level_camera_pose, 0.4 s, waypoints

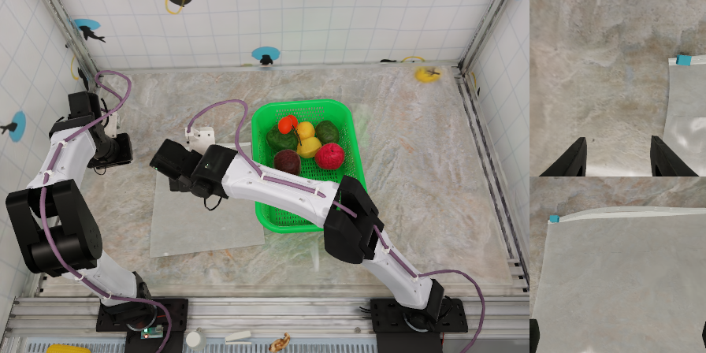R -174 788 471, -19 78 60, 98 13 14, 96. L -392 832 539, -5 93 37, 98 -2 18, 34. Camera 947, -4 87 50, 100 4 0
R456697368481578560598513514096 L402708385495593537598498518034

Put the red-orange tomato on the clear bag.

R457698368482579559598512514096 L400701386490589545597500523034
